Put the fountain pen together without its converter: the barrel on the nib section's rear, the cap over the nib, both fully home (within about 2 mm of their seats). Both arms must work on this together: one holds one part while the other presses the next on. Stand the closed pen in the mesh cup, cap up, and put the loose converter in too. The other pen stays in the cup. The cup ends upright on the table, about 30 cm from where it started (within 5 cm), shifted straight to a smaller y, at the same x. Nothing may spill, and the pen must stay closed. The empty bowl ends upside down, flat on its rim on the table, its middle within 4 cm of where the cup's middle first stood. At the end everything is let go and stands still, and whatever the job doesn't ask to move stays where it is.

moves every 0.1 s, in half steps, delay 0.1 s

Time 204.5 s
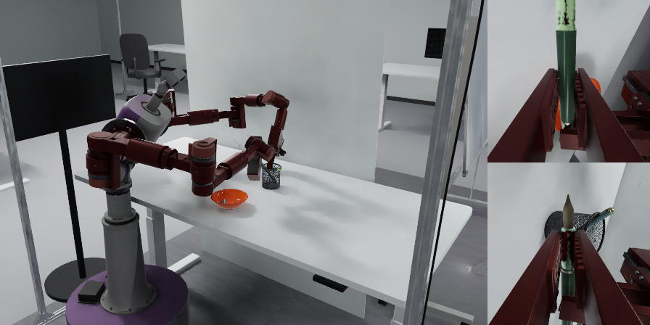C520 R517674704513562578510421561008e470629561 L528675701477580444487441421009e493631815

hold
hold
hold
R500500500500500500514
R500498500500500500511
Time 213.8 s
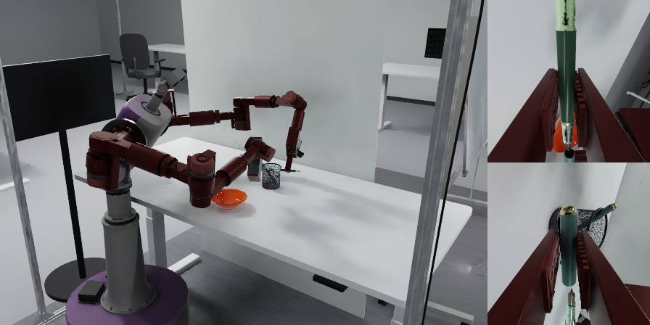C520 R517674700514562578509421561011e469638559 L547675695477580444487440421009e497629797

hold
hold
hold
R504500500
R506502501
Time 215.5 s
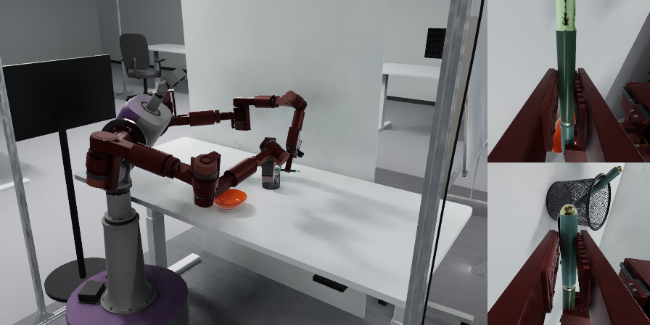C520 R531674698513562578509421561011e471640565 L547675695478580444487440421009e497629797

R506500499
hold
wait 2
R500498500500500500514
R500500500500500500510
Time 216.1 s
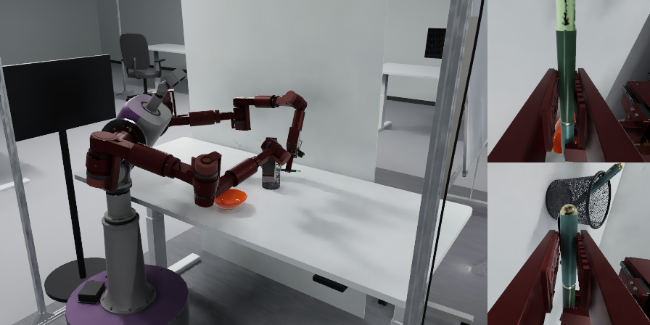C520 R532674698513562578509421561021e471640565 L547675695478579444487440421009e497629797

hold
hold
hold
hold
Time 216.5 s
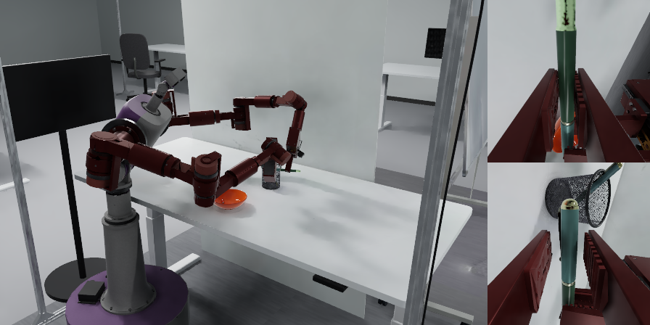C520 R532674698513562578509421561022e471640565 L547675695478579444487440421009e497629797

hold
R501504506
R501508510
R501506506
hold
R500500500500500500479
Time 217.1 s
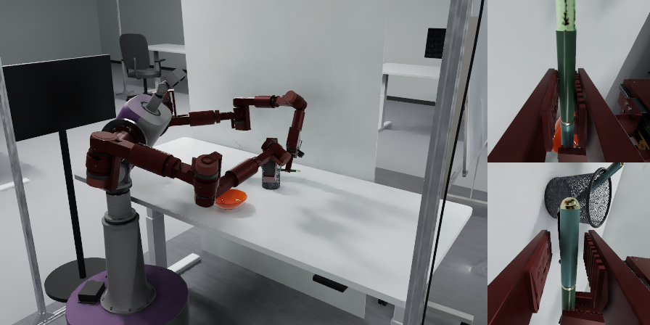C520 R532675699514561578510421561017e471640566 L547675695478579444487440421009e497629797

R500500500500500500478
R500500500500500500490
R500500500500500500490
R500500500500500500490
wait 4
L500500500500500500516
L500500500500500500516
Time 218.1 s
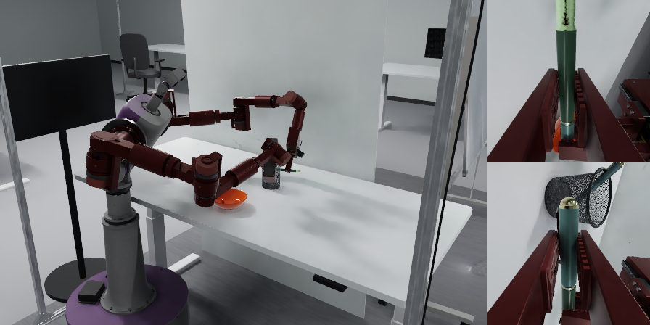C520 R533675699514561578509421561012e471640566 L547675695478579444487440421022e497629797

hold
hold
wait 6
L505488508
L508476515
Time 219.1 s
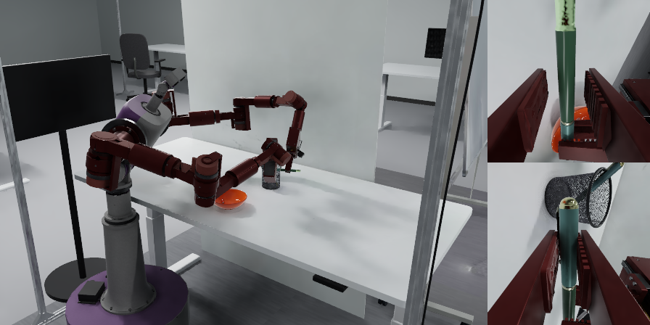C520 R533675699514561578509421561012e471640566 L547674696477580444487441421025e497627798

L510452535500502498500
L512434551500502496500
R498488500505504506490 L488440574502512480500
R494478501509508513490 L460452593504524465500
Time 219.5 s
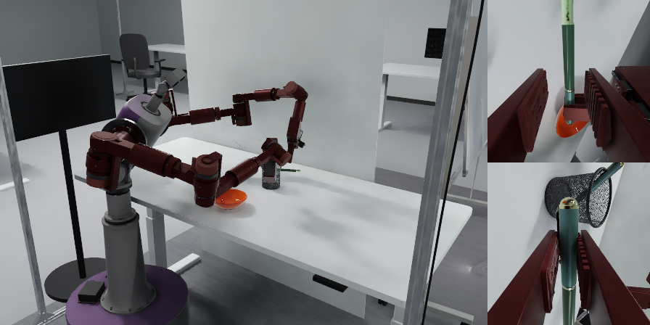C520 R532673699513560579513420559012e470641565 L546662709482583447475444421025e494623809

R488458501521516526490 L447460606504528459500
R484440502530522537490 L441464609503532455500
R491446511530526539490 L437466609505532455500
R499458524528528539490 L437466609505530455500
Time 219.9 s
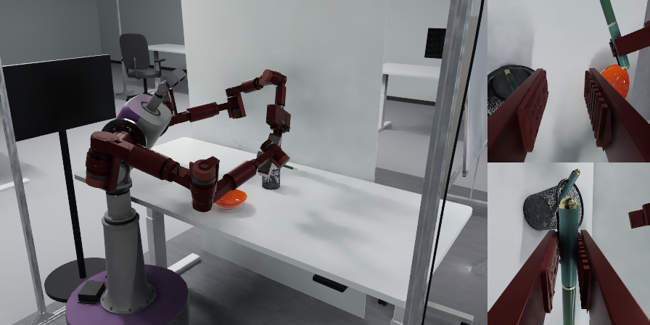C520 R530664700513548587541418540012e469643562 L534655729495587451444457429025e484622832

R504472536526528537490 L437466609505530455500
R507480544524528538490 L437466609505530455500
R507482546526530537490 L439466605503530455500
R509484545526530535490 L440468601503528457500
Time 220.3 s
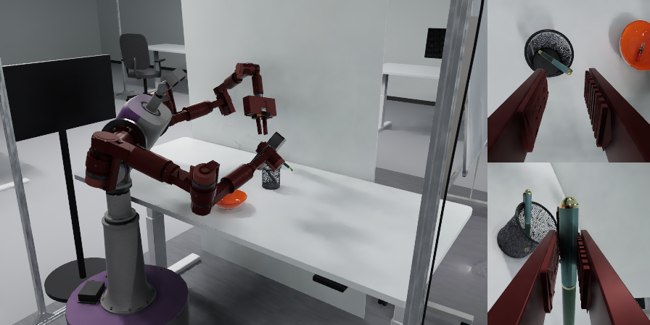C520 R532657710523533592573432506012e469645564 L518646755517586453415488448025e466626855

R509484545524528536490 L460478573503518472500
R509482547524528536490 L477486547502510484500
R509482547524528536490 L488494521501506492500
R507482546524528536490 L496498504e500514500
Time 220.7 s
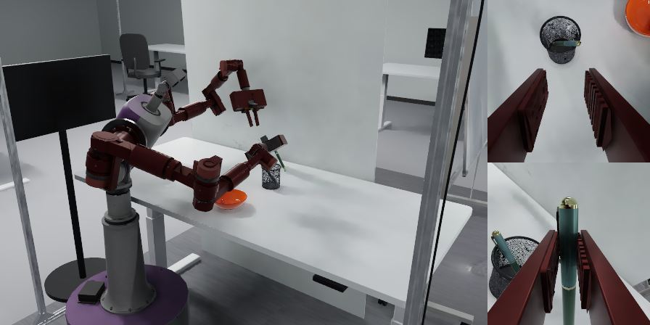C520 R534655719534525591587455480012e471639567 L514643764524585453411500454025e457629863

R506486540519524526490 Le506514495
R503490526512514515490
R497490528512512515490
R503490524512514517490
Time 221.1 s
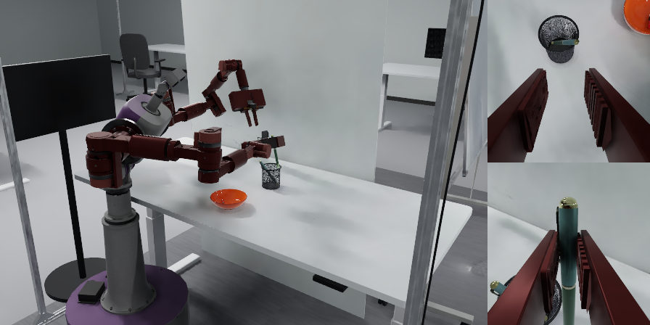C520 R535651727543520588589477461012e474632575 L513644763523585452411500455025e457630863

R513486527514522521490e501622530
R512484535521526530490
R503490530516518522490
R502496520509510513490
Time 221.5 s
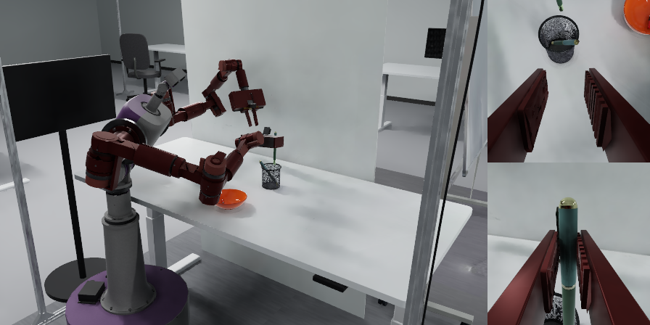C520 R536650733552519583585497448012e474646580 L513644763523585452411499455025e457630863

R501496510505504506490
hold
hold
hold
